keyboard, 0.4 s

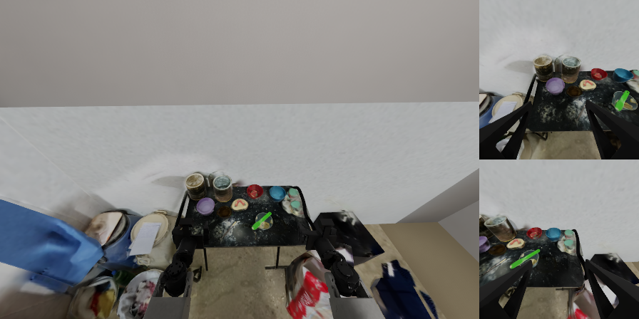R 297 630 286, -2 38 93, 100 1 1, 89. L -183 629 289, 0 37 93, 100 0 0, 89. Base. Camera 896, 0 67 74, 100 0 0

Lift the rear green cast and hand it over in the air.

B 17 9 0.0
